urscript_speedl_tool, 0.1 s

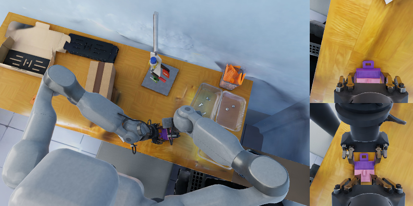R 74 1223 202, -15 99 -2, -14 0 99, 23. L 46 1270 197, 47 88 6, -14 0 99, 58. Camera 1282, 0 96 28, 100 0 0

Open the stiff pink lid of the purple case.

speedl(in_tool([0.001, 0.005, 0.009, 0.00, 0.00, 0.00]), a=5) # right
rq_move(186) # right
speedl(in_tool([-0.006, 0.006, 0.002, 0.00, 0.00, 0.00]), a=5) # left
rq_move(207) # left
